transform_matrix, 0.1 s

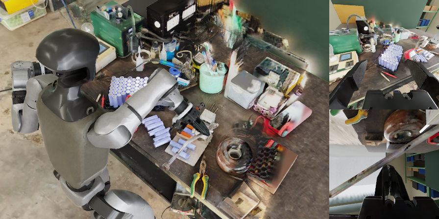R 289 -244 163, 15 -83 -53, 99 15 3, 0. L 166 279 217, 90 -36 -25, -36 -93 3, 82. Camera -266 -571 1030, 47 44 -76, 68 -74 0
right matrix: -0.053 0.988 0.148 0.289 0.529 0.154 -0.834 -0.244 -0.847 0.034 -0.531 0.163; gripper: 0.000
left matrix: 0.245 -0.361 0.900 0.166 -0.059 -0.932 -0.358 0.279 0.968 0.035 -0.250 0.217; gripper: 0.082

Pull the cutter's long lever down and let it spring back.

right matrix: -0.081 0.989 0.121 0.272 0.543 0.145 -0.827 -0.243 -0.836 -0.001 -0.549 0.138
left matrix: 0.245 -0.362 0.899 0.166 -0.059 -0.932 -0.359 0.279 0.968 0.035 -0.250 0.217
